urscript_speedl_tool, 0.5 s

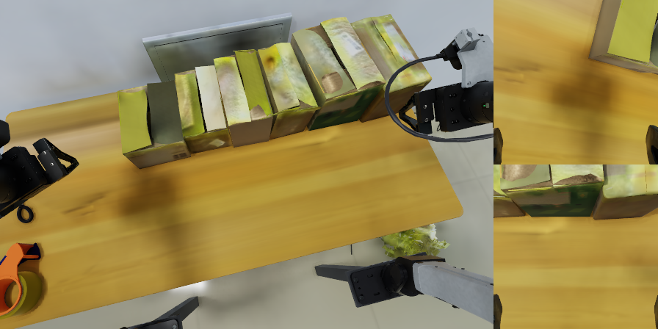R 327 413 256, -10 88 47, 97 -2 23, 98. L -350 451 138, 3 92 38, 85 -23 48, 97. Camera 709, 0 94 34, 100 0 0

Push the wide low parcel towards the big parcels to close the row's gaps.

speedl(in_tool([-0.007, 0.004, -0.010, 0.01, -0.02, 0.02]), a=5) # right
rq_move(0) # right
speedl(in_tool([-0.024, -0.011, -0.054, 0.05, 0.10, 0.29]), a=5) # left
rq_move(1) # left
